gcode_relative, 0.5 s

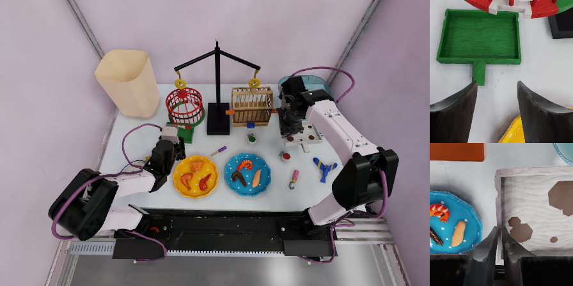R 325 -234 165, 35 0 -94, 5 -100 2, 4. L 327 194 85, 92 -10 -38, -10 -99 2, 44. Camera -123 9 849, 51 3 -86, 1 -100 -3

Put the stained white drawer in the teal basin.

T1 G91 G1 X37.9 Y-45.6 Z-3.3 A0.0 B-1.0 C5.5 S0.0
T2 G91 G1 X7.9 Y24.9 Z-19.6 A0.6 B1.9 C2.1 S44.9
